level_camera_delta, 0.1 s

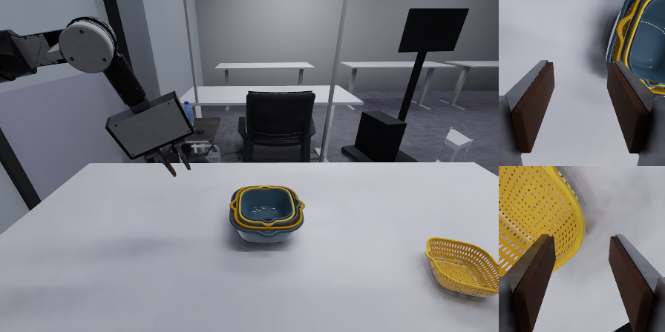R 548 442 296, -27 94 20, 44 30 -85, 30. L -168 281 489, 25 94 22, 91 -31 27, 30. Base. Camera 537, -1 49 87, 100 1 0

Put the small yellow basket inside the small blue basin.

R500509504500500500499 L500500500500500500501 B500500500
